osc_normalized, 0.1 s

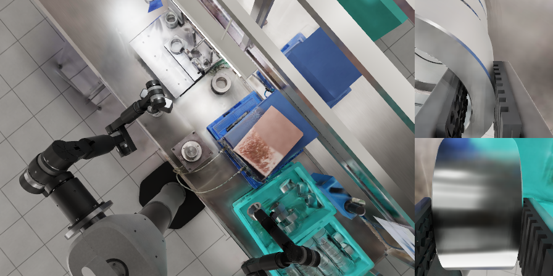R 444 -263 249, -2 34 -94, 3 -94 -34, 35. L 398 411 115, -19 -9 -98, 45 -89 0, 12. Camera 447 102 1491, 3 3 -100, 77 -64 0

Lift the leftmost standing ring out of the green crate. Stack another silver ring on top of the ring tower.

[0.000, 0.000, 0.000, 0.000, 0.000, 0.000, 1.00, -0.006, 0.005, -0.021, 0.001, 0.002, -0.013, 1.00]
